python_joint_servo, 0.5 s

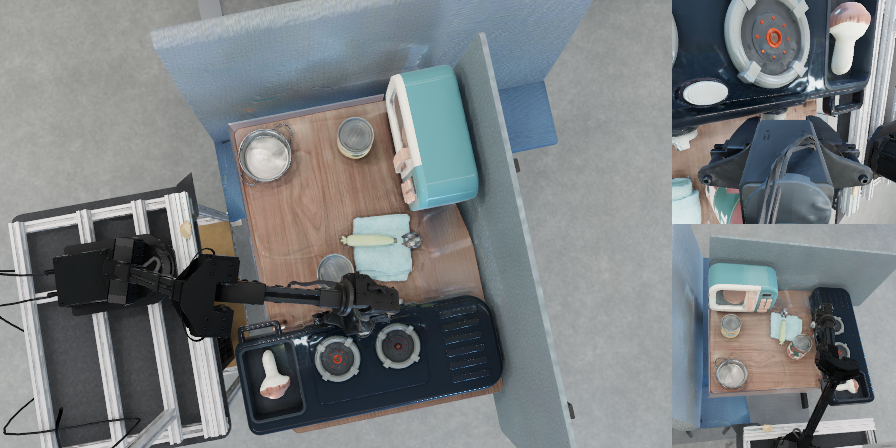R joints -15 38 -14 -17 98 72, 317 -133 67, -60 -15 -79, -80 -2 60, 40. Camera 344 -18 964, 1 5 -100, 99 -16 0
arm.servo_j([-0.267, 0.659, -0.243, -0.303, 1.716, 1.254])
arm.gripper.move(0.040)

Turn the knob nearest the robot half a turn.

arm.servo_j([-0.245, 0.694, -0.238, -0.293, 1.709, 1.266])
